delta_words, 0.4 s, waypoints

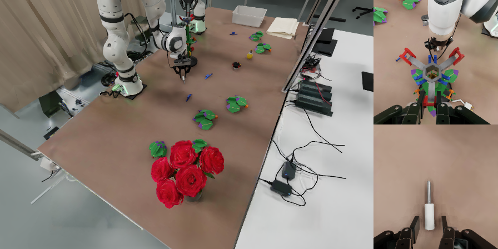R -54 844 1099, 3 99 -14, -99 1 -15, 38. L -6 511 1369, -7 86 -50, -99 -1 13, 19. Camera 866, -2 80 60, 100 3 0

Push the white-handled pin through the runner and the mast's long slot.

R right 1 down 5 away 1 tipleft 1 close 1 L right 0 tipaway 0 close 19
